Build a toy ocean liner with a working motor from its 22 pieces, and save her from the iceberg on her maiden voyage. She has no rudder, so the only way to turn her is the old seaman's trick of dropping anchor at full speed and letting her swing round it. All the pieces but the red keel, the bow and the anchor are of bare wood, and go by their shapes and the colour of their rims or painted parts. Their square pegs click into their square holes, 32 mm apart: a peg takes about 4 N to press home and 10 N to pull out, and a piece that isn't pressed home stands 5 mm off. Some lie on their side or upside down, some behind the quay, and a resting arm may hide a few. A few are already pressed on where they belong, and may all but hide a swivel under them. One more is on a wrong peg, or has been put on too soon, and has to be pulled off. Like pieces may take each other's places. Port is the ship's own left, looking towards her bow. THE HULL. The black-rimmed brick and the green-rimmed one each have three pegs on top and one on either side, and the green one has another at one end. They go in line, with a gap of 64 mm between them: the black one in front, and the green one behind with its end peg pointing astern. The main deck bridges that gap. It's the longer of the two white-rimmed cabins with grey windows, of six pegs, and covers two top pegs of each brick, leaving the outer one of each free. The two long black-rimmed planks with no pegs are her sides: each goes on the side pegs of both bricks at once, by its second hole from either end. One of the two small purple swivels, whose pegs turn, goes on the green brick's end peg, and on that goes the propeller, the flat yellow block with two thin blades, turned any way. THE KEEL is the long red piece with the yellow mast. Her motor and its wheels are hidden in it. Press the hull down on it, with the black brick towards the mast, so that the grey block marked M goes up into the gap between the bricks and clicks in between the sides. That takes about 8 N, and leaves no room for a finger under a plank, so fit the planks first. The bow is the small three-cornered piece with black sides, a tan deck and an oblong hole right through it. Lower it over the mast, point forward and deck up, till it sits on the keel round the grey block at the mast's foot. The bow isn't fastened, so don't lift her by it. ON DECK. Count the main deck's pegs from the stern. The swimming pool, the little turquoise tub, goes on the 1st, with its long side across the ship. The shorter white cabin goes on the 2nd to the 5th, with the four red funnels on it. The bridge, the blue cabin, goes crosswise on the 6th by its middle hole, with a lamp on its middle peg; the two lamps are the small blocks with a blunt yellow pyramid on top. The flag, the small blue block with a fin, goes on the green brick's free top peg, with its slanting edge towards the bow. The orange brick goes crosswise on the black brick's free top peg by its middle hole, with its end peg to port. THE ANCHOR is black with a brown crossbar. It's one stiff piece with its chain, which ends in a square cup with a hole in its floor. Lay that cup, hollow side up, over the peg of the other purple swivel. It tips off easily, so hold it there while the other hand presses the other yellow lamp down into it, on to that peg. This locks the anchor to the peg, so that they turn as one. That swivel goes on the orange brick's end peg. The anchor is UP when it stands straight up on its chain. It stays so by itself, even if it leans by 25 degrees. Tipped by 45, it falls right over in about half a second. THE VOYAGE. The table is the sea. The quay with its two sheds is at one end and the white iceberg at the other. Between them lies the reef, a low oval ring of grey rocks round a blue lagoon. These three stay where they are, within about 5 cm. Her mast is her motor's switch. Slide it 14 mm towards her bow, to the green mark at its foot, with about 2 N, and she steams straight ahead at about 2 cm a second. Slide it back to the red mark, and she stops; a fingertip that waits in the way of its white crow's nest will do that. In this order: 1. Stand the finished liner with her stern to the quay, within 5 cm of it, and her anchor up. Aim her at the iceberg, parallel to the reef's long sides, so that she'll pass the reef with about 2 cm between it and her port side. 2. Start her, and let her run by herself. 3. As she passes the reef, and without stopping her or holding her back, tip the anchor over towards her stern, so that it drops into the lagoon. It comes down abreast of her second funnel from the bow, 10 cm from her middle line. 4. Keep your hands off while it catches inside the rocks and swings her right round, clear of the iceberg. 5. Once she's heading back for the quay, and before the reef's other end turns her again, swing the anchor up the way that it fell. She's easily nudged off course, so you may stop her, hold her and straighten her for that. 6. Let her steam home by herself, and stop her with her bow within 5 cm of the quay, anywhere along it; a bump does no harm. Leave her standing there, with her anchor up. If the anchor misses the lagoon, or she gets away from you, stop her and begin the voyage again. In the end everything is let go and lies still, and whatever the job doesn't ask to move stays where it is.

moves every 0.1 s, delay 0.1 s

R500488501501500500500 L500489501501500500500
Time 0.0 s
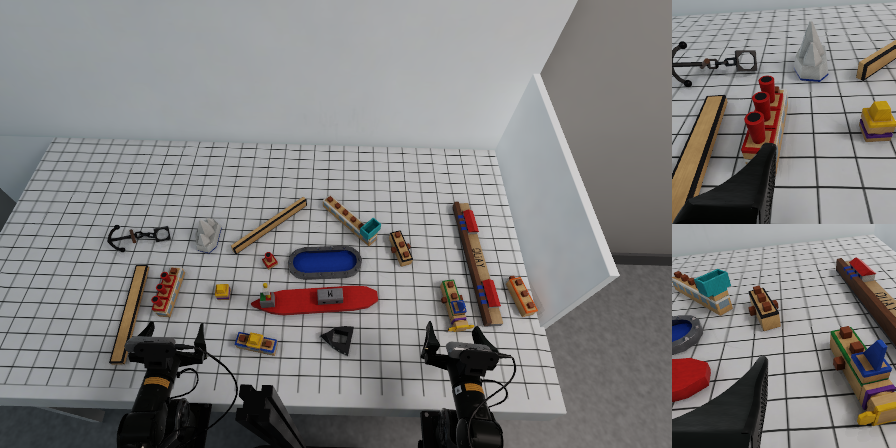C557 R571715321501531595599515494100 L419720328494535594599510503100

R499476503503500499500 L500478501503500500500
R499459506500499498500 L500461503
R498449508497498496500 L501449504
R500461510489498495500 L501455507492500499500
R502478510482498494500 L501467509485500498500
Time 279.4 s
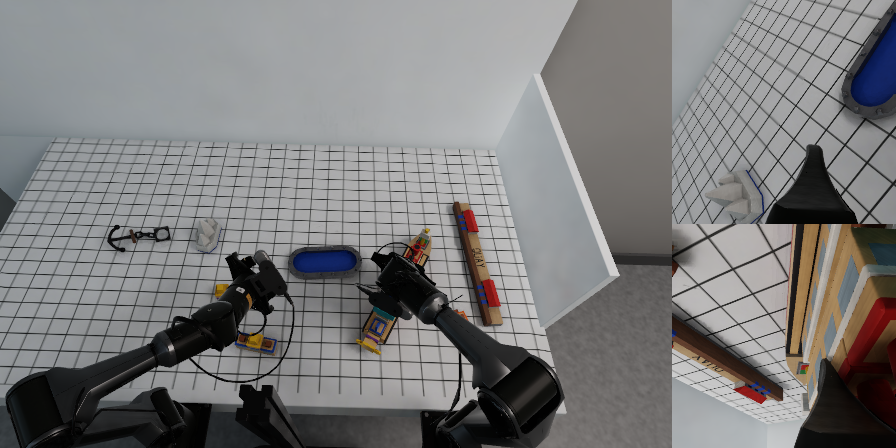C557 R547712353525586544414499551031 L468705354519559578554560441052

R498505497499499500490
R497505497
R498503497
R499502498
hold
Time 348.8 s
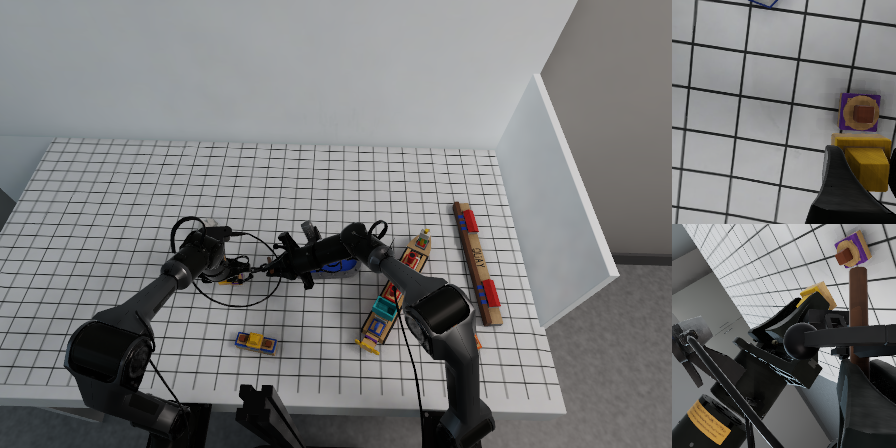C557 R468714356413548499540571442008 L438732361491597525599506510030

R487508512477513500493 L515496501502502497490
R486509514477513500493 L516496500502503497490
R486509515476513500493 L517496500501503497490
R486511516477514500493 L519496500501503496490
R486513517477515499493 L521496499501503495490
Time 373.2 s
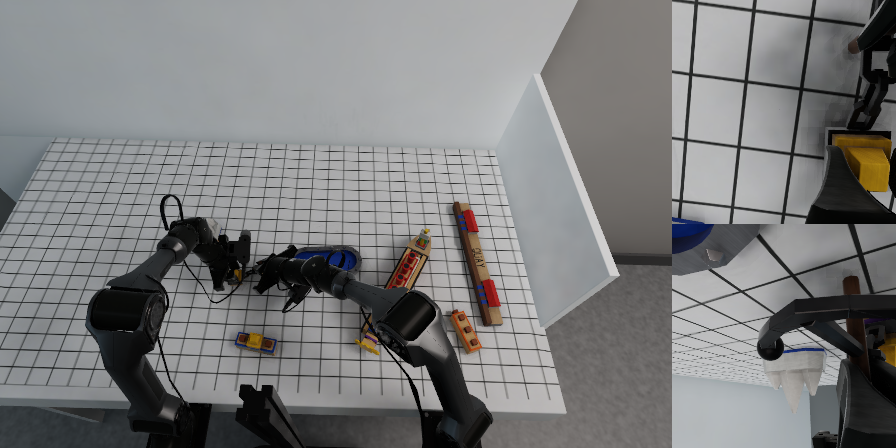C557 R458732367435564541445498416009 L444742365524597506509504400030

L500497500
R500502499 L500498500
R501502499 L500498500
R500502499 L500498500
R500502499
R501502499
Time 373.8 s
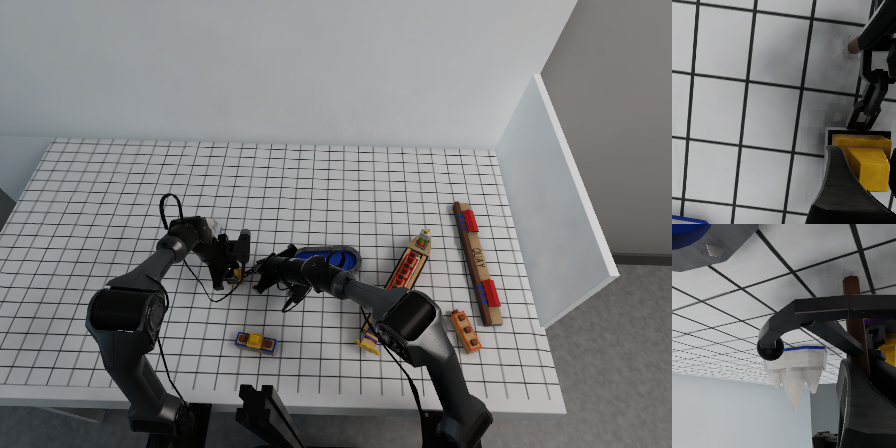C557 R458732367435564541445497417009 L444742365524597505508503400030

R501502499
R500503499499500499527
R500503499499500499527
R500503499499500499520
R500503499
R500503499
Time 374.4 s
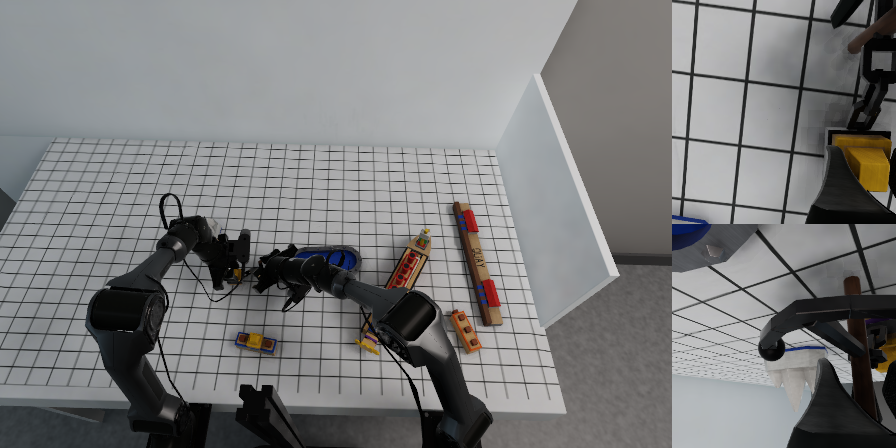C557 R458732367435564541444496417034 L444742365524597505508503400030

R500503499
R500503499
R500503499
R500502499
R507496495
R513490491
R519484488
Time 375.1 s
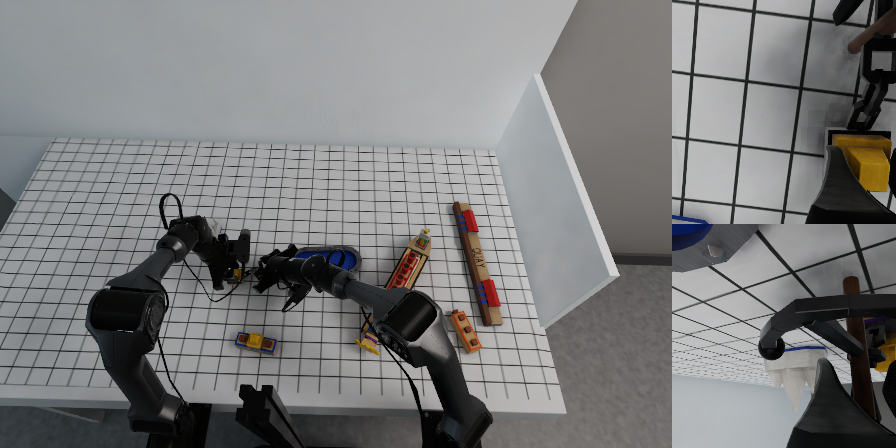C557 R460731366435564541445497417034 L444742365524597505508503400030

R523482487
R524482486
R524483485
R520486487
R517489489
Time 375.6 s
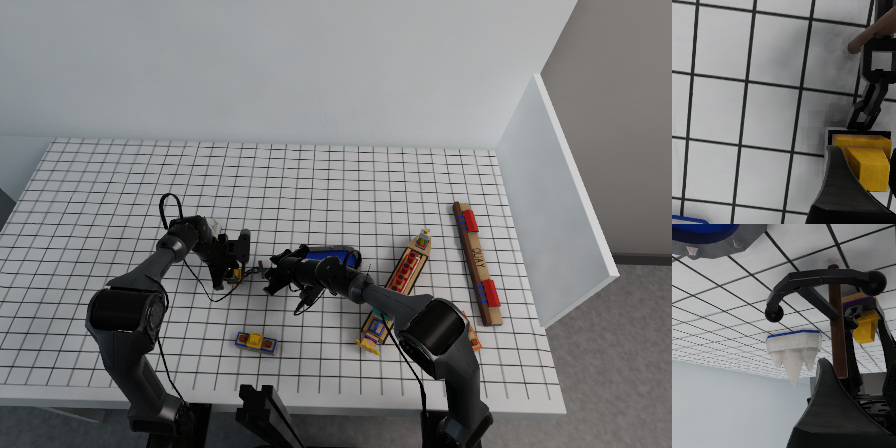C557 R468721361435564542445498417034 L444741365524597505508503400030

R515487496502497499521
R515484502505494498521
R520479509510490495511
R526477513514488492500
R531476515518486490500 L500502500
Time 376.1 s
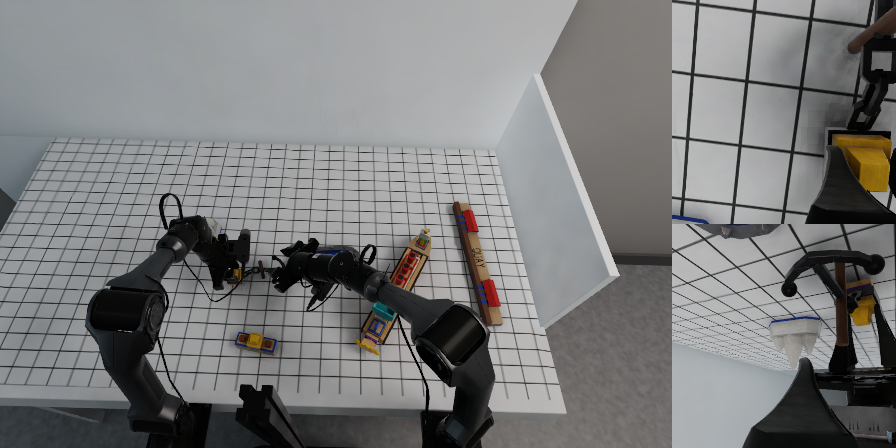C557 R475714362434563541451506413055 L444741365524597505508503400030

R533477516519486489500 L500505500
R535480514519486488500 L500505500
R537482513518486487500 L500504499
R539485511518486486500 L500504499500500500521
R540487510517487486500 L500504499500500500521
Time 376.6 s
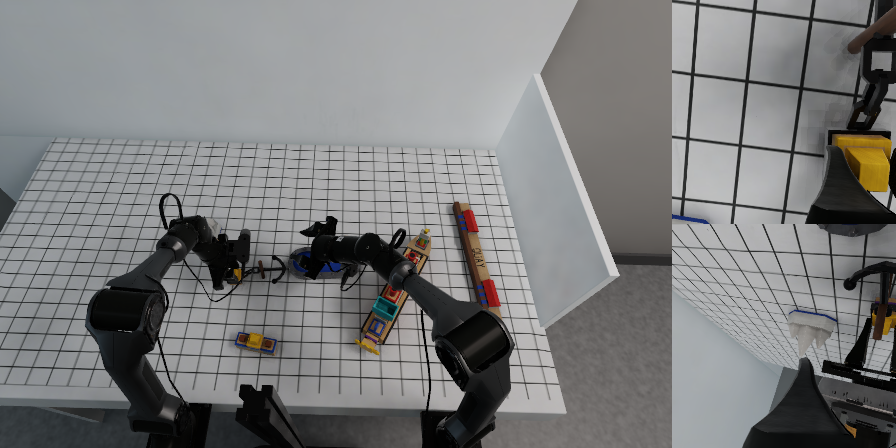C557 R490706369436562545471534411055 L444741365524597505508503400037

R541489508517487485500 L500504499500500500513
R542491507516487484500 L500504498
R543494505516487483500 L498496498
R544495504515487482500 L496486498
R545497501514487482500 L494478498500500500513
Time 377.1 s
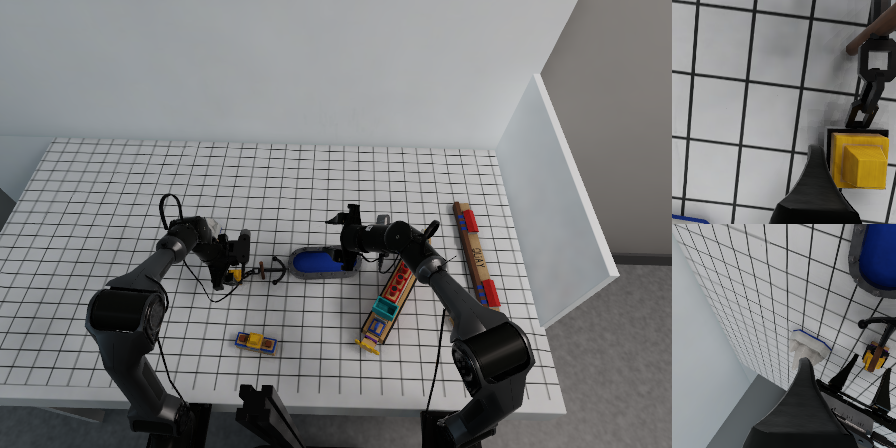C557 R507701372441565548495556418055 L444741365524597506508504400050

R546499499514487482500 L493474498499500501513
R546501497513487481500 L495481497497500506506
R546503496512487481500 L497490497495500512500
R531504496508491486500 L498496497496499510500
R532505494507491486500 L500499498496499513500
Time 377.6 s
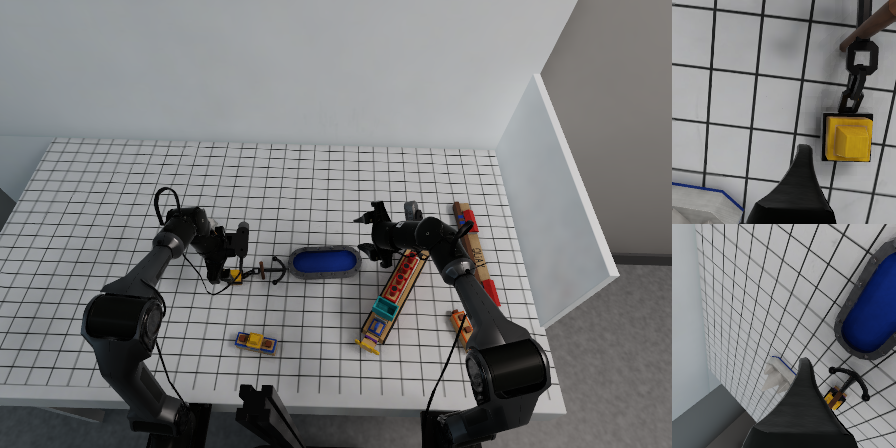C557 R525699372449569551522568430055 L443733365517598506507505400062

R536505493507490484500 L501501500496499516500
R529505494506492487500 L501501500497499513500
R532506492506490486500 L499502500498498512500
R535507490506489484500 L498501500498498512500
R529506491504491487500 L499502500498498509500
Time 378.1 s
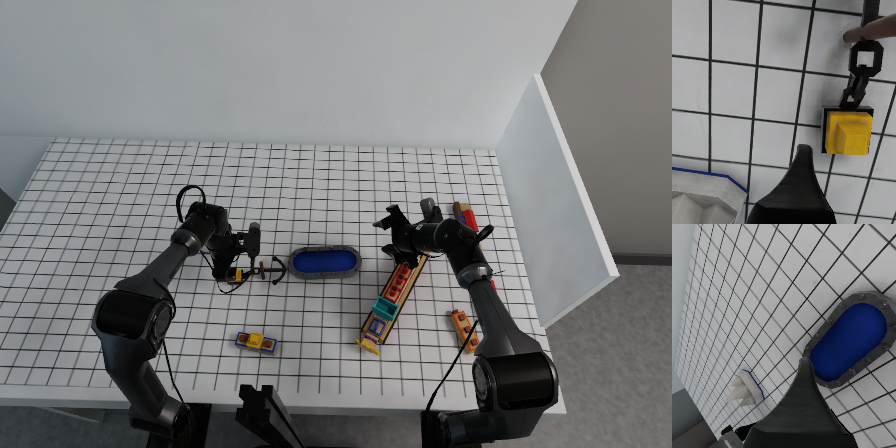C557 R537699370456573552541568439055 L444733365501600505507505400062

R531507489504490486500 L498502499498499508500
R535508487505489484500 L497503498497499506500
R528508488504491487500 L498503498497499505500
R530509487503490486500 L497503498498499504500
R534510484503489484500 L498503498498499502500
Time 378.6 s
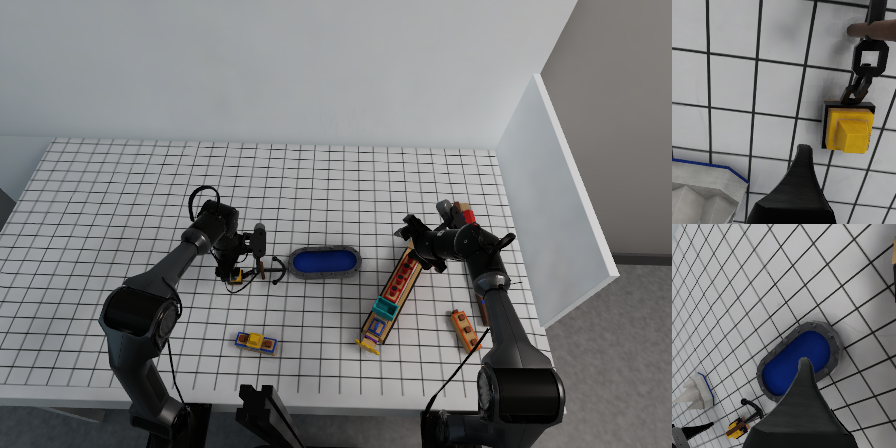C557 R549701366463577552559562449055 L443733365494600504507505400062

R528508486502490487500 L498503499
R530509484502489486500 L498503498
R532511481502488485500 L498503499
R526510483501490487500 L498503499
R528512481500488486500 L498503499
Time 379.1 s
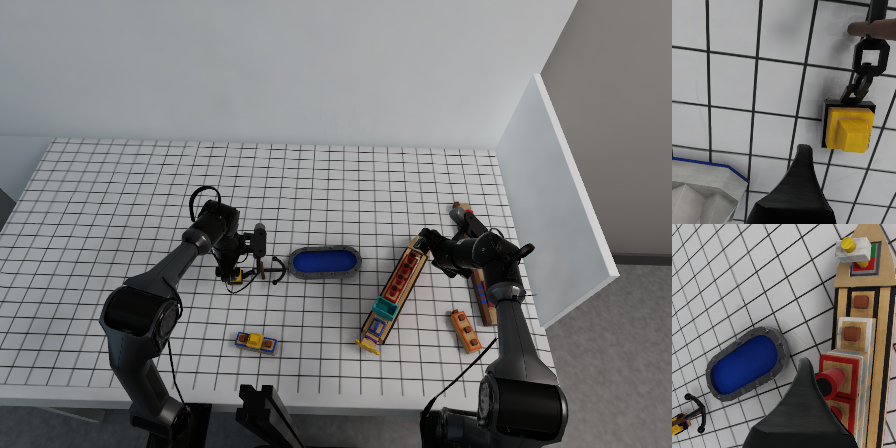C557 R562703360471582550576551460055 L443733365494600504507505400062

R531513478500487485500 L498503499
R525511481500489488500 L498503498
R525513478499488487500 L498502499
R527514475498487486500
R523513478498488488500
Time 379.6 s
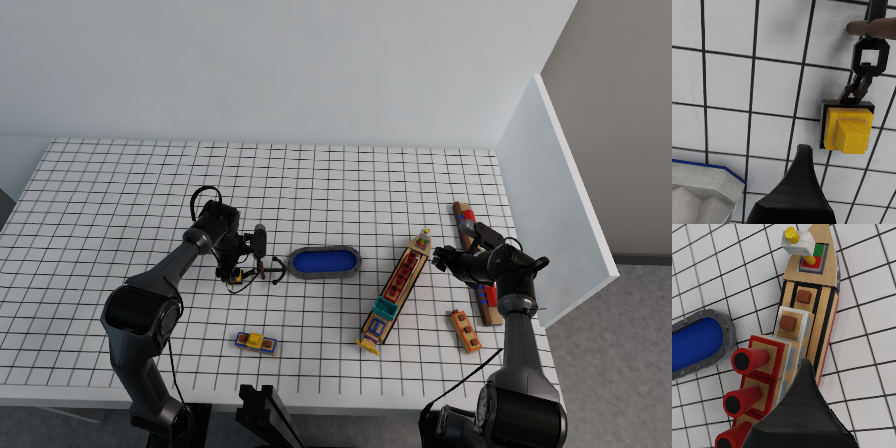C557 R572706352479586547589537473055 L443733365494600503507503400062

R523515475498487487500
R525517472497486487500
R520515476497488489500
R520517474496486489500
R520519470496485488500
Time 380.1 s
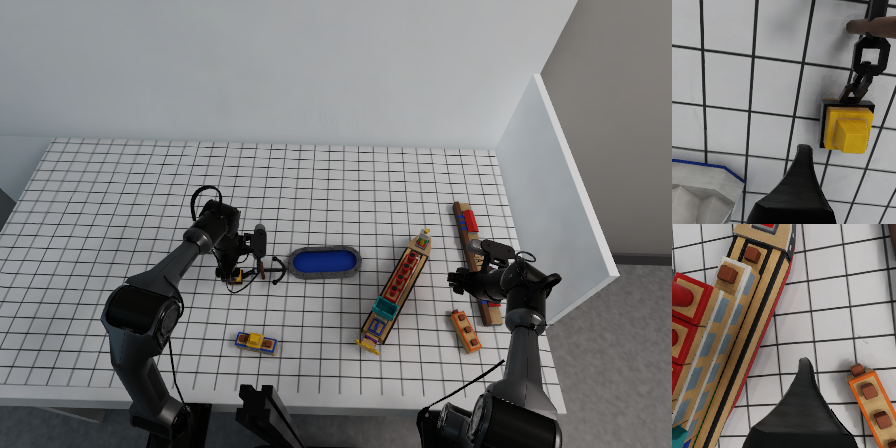C557 R581710343486590541597522487055 L443733365493600502508503400062

R517517474496487491500
R516519472495486491500
R516521469495484490500
R512520472495486492500
R511523471495485492500
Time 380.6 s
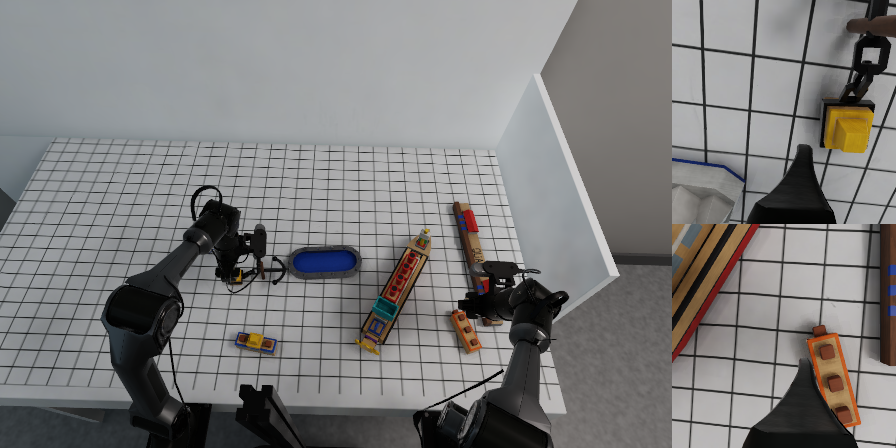C557 R588717331490594534599509505055 L443733365493600502508503400062

R510524472495485492500
R509523474496486493500
R508521479497488494500
R506519484498491495500
R504517487498492496500
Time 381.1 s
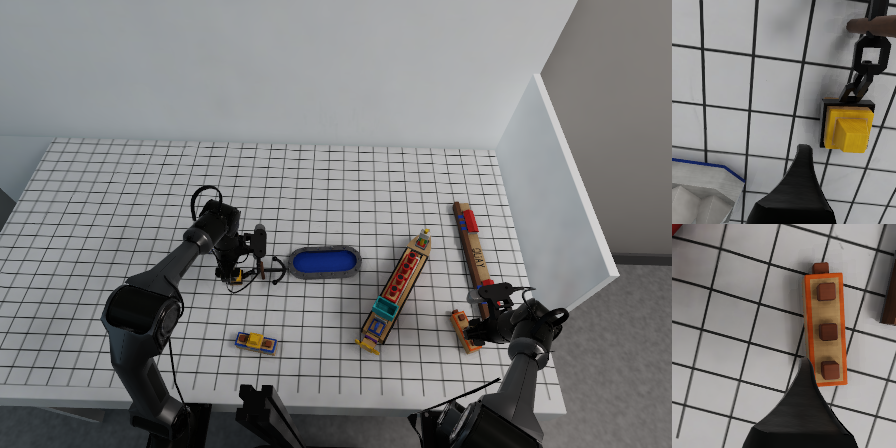C557 R590725322492596527598502521055 L443733365493600502508503400062

R503515490498494497500
R503513491499495498500
R502509494499497498500
R501509495499497499500
R500510496
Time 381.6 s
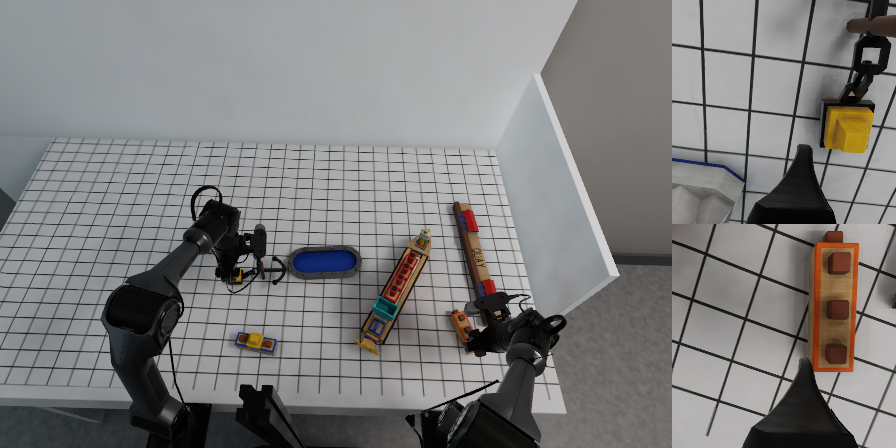C557 R591729319493597525596500527055 L443733365493600502508503400062

R500512496
R500513496499498499500
R500510497
R500508498
R499506498
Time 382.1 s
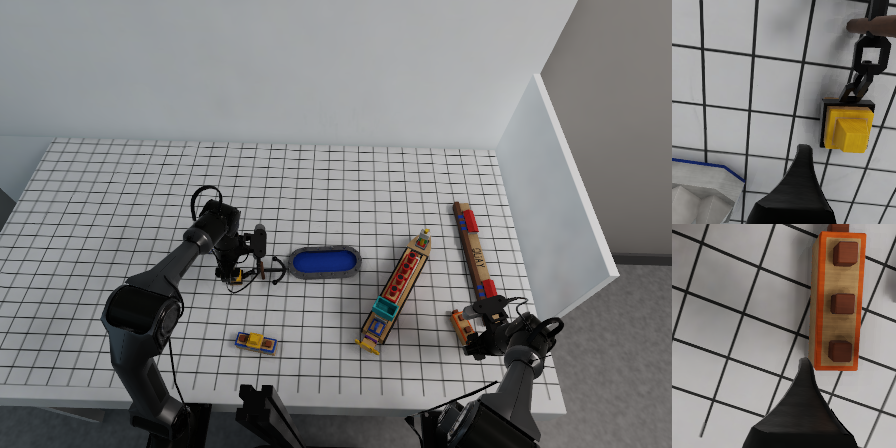C557 R591731318494597525596499528055 L443733365493600502508503400062

R499506498
R499506498
R499506498
R499506498
R499506498
R499504499
R499503499
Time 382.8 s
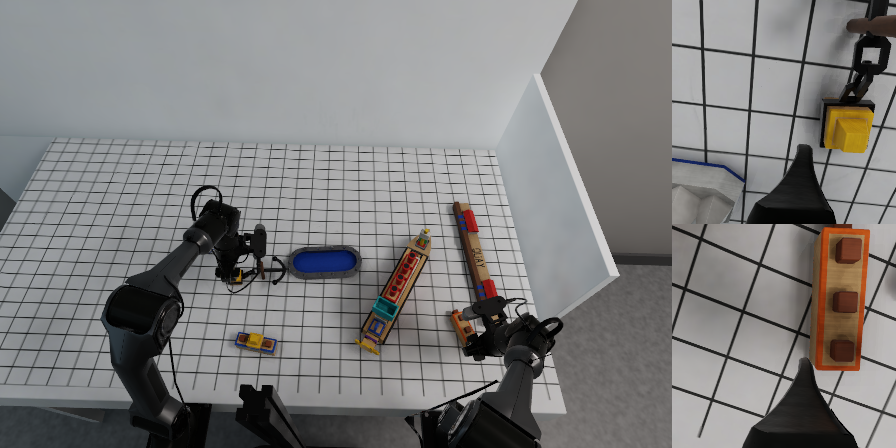C557 R591732318494597525596499529055 L443733365493600502508503400062

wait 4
L499509499
R500501500 L499518499500499501500
L498526499
L498530500
L499528501
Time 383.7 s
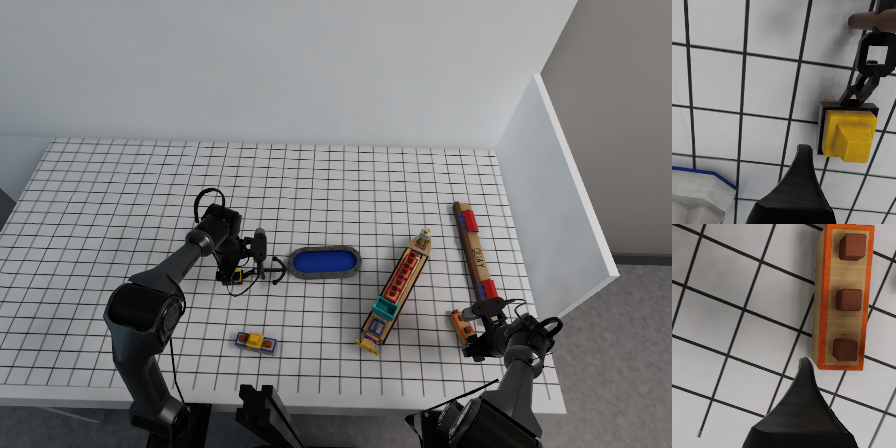C557 R591733318493597524596499529055 L442740364492600501509501400062

L499526501
L499522501
L499519501
L499512501
L499507501
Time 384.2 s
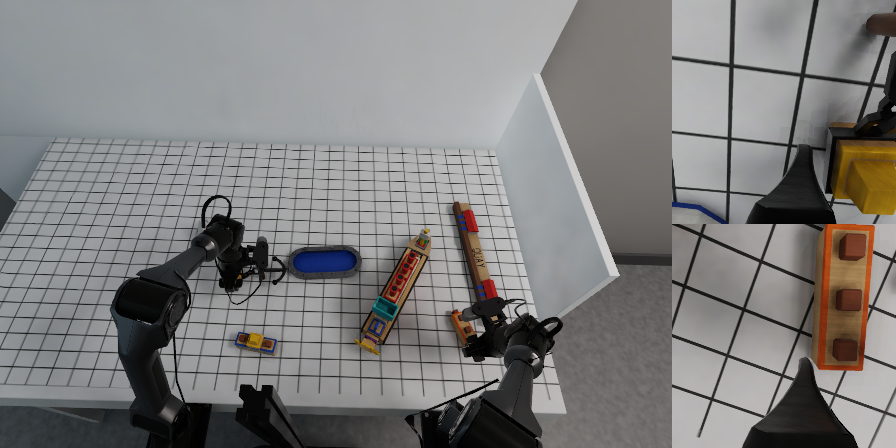C557 R591733318493597524596499529055 L442747364492600501508502400062

L500504501501499499463
L500503500501499499463
L500503500501500500478
L500502499500500500489
L500502499500500500489
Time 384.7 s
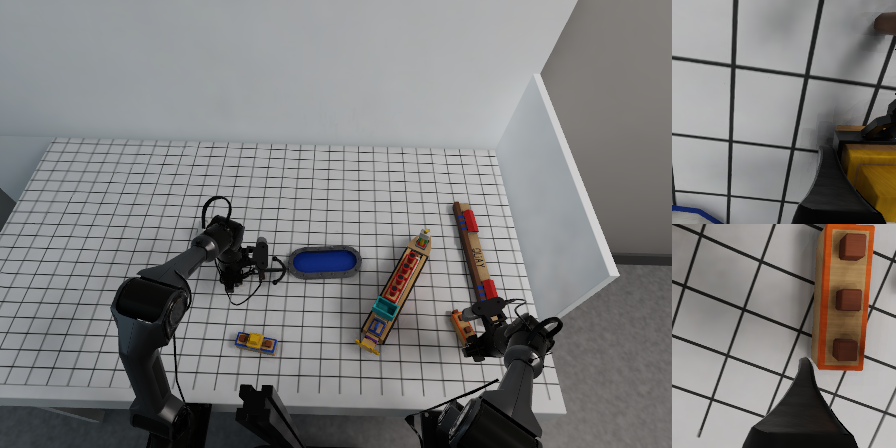C557 R591733318493597524596499529055 L442748364492600502509502400038

L500502499500500500489
L500502499
L500502499
L500496500
L500491500
L500488500
L501486501
L501485501
L501485501
L501484501
L501483501
